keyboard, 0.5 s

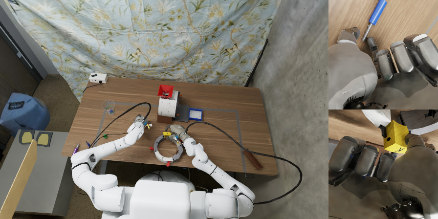R 27 1253 596, -49 87 4, -5 2 -100, 21, tips -34 -157 232, -32 -188 233, -9 -152 134, 12 -153 130, 32 -157 124. L -163 1315 668, -44 90 -1, 11 7 99, 20, tips -52 153 226, -51 182 227, -23 155 127, -2 156 126, 18 164 119. Camera 1329, 1 84 54, 100 -1 0

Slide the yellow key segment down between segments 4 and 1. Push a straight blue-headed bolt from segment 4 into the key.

R> a1 f6 s1 q3 x21 L> a7 r1 w3 k19 q4 z3
